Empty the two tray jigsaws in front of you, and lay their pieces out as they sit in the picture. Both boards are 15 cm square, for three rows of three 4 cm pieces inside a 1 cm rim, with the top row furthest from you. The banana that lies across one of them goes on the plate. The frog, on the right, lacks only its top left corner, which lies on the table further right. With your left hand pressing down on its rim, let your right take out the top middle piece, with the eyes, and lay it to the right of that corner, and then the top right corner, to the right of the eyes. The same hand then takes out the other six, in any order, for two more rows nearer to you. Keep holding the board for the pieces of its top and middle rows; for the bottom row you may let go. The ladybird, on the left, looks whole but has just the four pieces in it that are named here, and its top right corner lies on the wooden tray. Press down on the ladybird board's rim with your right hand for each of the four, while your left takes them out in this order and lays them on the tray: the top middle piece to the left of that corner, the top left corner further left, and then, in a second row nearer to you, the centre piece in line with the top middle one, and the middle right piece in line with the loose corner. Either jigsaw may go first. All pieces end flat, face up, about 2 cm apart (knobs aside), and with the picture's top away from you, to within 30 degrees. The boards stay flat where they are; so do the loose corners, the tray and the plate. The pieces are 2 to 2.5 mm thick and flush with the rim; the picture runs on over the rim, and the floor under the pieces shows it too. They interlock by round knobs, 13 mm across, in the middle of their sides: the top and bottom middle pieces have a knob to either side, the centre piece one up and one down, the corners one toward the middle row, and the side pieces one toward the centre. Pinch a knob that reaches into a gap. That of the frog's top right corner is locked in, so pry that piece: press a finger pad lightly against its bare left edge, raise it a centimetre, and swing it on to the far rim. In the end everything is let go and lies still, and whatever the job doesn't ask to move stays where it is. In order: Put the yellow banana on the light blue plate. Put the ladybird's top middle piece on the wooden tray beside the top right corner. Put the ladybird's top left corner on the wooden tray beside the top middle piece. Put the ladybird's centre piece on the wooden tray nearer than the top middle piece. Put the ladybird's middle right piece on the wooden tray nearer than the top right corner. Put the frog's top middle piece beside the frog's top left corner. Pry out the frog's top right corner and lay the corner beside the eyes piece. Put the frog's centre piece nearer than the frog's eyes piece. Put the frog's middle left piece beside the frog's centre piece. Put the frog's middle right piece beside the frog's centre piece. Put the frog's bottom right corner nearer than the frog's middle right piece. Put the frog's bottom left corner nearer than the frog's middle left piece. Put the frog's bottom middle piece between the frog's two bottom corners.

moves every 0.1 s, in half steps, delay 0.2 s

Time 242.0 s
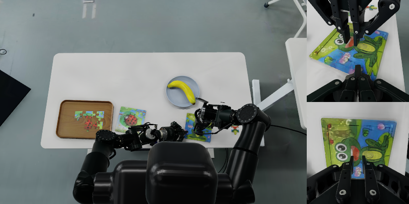C571 R562823321500600500514500599020e590706304 L547822315579558518476502597000e447751289

R500510500 L482520501498500506500
R500506502 L482520501498500506500
R502504498 L482520501498498508500
R502502496 L482520501498498508500
R502502496 L484518501498498506500
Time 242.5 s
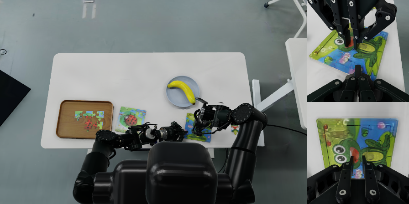C571 R562825322501600501516499599020e588707305 L547822315579558518477502597000e447751289

L484518501498498506500
L482520501498498506500
L482520501498498506500
L484518501498498506500
R500500500500500500479 L484518501498498508500
R500500500500500500479 L482520501498498508500
R500500498500500500489 L482520501498500506500
R500500498500500500489 L484518501498500506500
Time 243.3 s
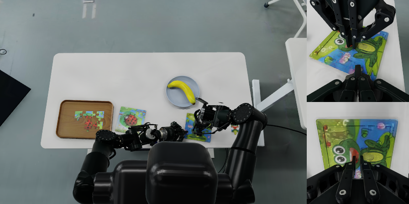C571 R562825322501600501516499599012e588707305 L547822315579559518476502597000e447751289

R500500498500500500489 L482518501500498506500
R500496498 L482518501500498508500
R500494498 L484520501498498508500
R500488500 L484520501498500506500
R500484500 L484518501498500506500
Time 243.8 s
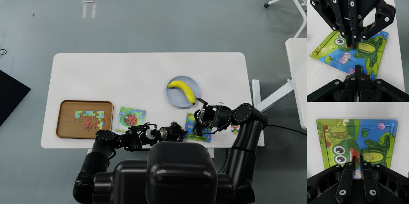C571 R562825322501600501516499599012e588705305 L547822315579559518476502597000e447751289

R512470499e496462500 L482520501498498508500
R526458499500496500490e504448496 L482520501498498508500
R553468509502494498490 L482518501498498506500
R567488509502496500490 L482520501498498506500
R576496504502496500490 L482520501498498506500
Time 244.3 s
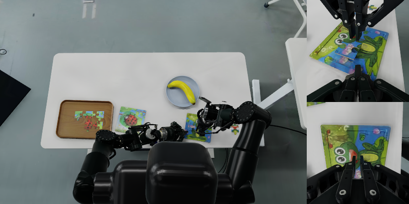C571 R567818320500600500513500599012e590700304 L547822315579558518477502597000e447751289

R548496504 L482520501498498506500
R548498504502498498490 L482518501498498508500
R560498505 L482518501498498508500
R578498504500498500490 L482520501498500506500
R550498504 L482520501498500506500
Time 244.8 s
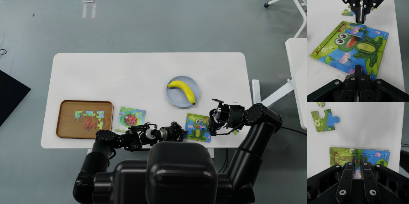C571 R582818320501600500509500600012e597697300 L547822315579559518476502597000e447751289

R552498503502498498490 L482520501498498506500
R562498501502494500490 L482518501498498508500
R576498500 L482518501498498508500
R552500501500498498490 L482520501498498506500
R542504502 L484520501498498506500
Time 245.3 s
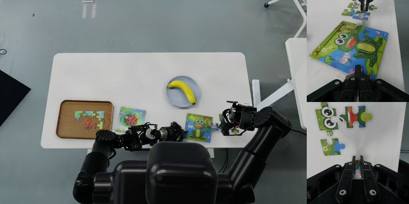C571 R598818320501600500505500600012e603697297 L547822315579559518476502597000e447751289

R538508502502496500490 L482520501498498506500
R542508500 L482518501500498506500
R534508500500498500490 L482518501498498506500
R526506501 L482520501498500506500
R516510501 L484520501498500506500
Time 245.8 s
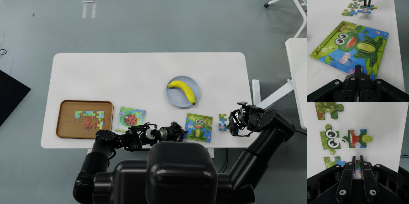C571 R606820320500600500503500600012e606699295 L547822315579558518476502597000e447751289

R506512502 L484520501498498508500
R502514502500498500490 L484518501498498508500
R498514504 L482518501498498508500
R498514504 L482520501498500508500
R496512506 L482520501498500506500
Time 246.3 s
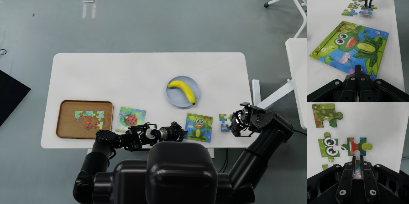C571 R609823320501600499502501600012e606702295 L547822315579559518476502597000e447751289

R496506506 L482520501500498506500
R496502506 L482520501500498506500
R496500506 L482520501498498508500
R496500506 L482520501498498508500
R496498506 L482518501498498508500
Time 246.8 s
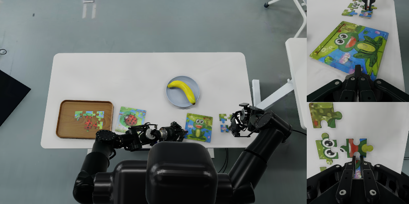C571 R609824320501600499502501600012e606703295 L547822315579558518476502597000e447751289

R496498506 L482518501498500506500
R498500504 L482520501498500506500
L482520501498498506500
L484520501498498508500
L484520501498498508500
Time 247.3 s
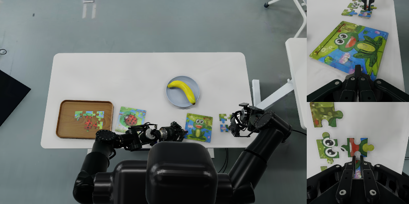C571 R609824320501600500502500600012e606703295 L547822315579558518477502597000e447751289

L482518501498498506500
L482518501498498506500
L482520501498498506500
R500498500500498500514 L482520501498498506500
R500496500500498500509 L482520501498498506500
R490476500500502500507 L482520501498498508500
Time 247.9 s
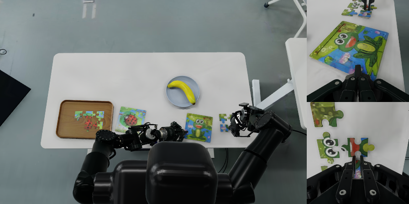C571 R608824320500600500501500600017e606702295 L547822315579558518477502597000e447751289

R482456499500504500500 L482518501498498508500
R460466500502506500500 L482518501498498506500
R442484501500506500500 L482520501498500506500
R430494499498504500500 L484520501498500506500
R426496502500504500500 L484520501498498506500
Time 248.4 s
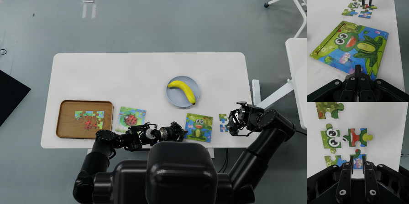C571 R601819320501600500506500600020e604697296 L547822315579558518477502597000e447751289

R424498500500504500500 L484518501500498508500
R424500498500504500500 L482518501500498508500
R424500500500504500500 L482520501498498506500
R426500498498504500500 L482520501498500506500
R430500499 L482520501498498506500
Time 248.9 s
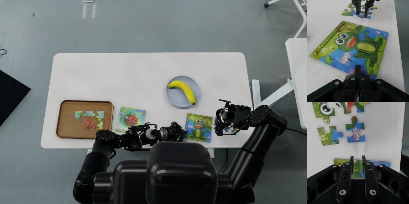C571 R580818321501600500512499599020e597697300 L547822315579558518477502597000e447751289

R454500498500500500500 L482518501498498506500
R466506498500502500500 L482518501498498508500
R468512498 L482520501498498508500
R466514498500504500500 L484520501498498506500
R474514497 L484520501498500506500
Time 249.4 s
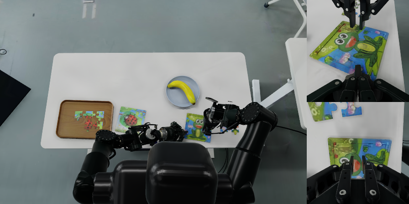C571 R570819321501600501514499599020e591699303 L547822315579559518476502597000e447751289

R482510497 L484518501498498506500
R492512496 L482518501498498508500
R498514498 L482520501498498508500
R500516496498502500500 L482520501498500506500
R500516498 L482520501498498506500
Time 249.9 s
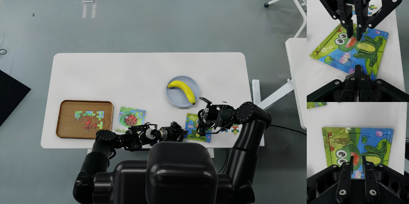C571 R566822321501600501515499599020e588702304 L547822315579559518476502597000e447751289

R498516496 L482518501498498506500
R498512496 L484518501498498506500
R500506498 L482520501498498508500
L482520501498498508500
L484518501498498506500
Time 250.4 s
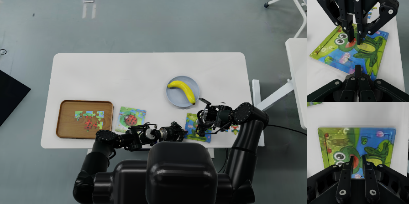C571 R566825321501600500516499599020e588705305 L547822315579558518476502597000e447751289

L484518501498500506500
L482520501498500506500
L482520501498498506500
L484520501498498508500
L484518501498498508500
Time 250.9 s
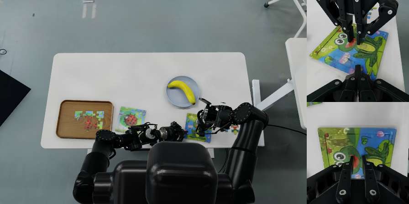C571 R566825321501600500516500599020e588705305 L547822315579558518477502597000e447751289

R500500498500502500479 L482518501500498508500
R500500500500502500479 L482520501498498506500
R500500498500500500489 L482520501498498506500
R500500498500500500488 L482520501498498506500
R500500498500500500488 L484518501498498506500
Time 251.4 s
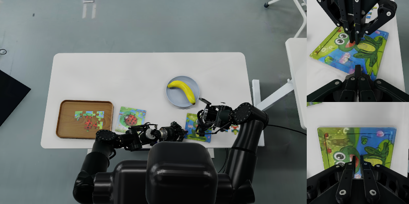C571 R565825321501600500516500599012e588705305 L547822315579558518477502597000e447751289

R500498500 L484518501498498506500
R500494500 L482520501498498506500
R500488500 L482520501498498506500
R500484500 L484518501498498506500
R512470499 L482518501498498506500
R524458501500498500490 L482520501498498508500
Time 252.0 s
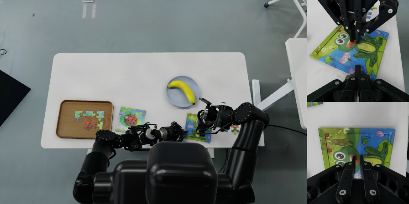C571 R566823321501600500516500599012e589703304 L547822315579558518476502597000e447751289

R552472505502496500490 L482520501498498508500
R568490507502494500490 L482520501498498506500
R578498502 L482520501498500506500
R576498504502498498490 L482520501498500506500
R578498504502496500490 L482518501498498508500
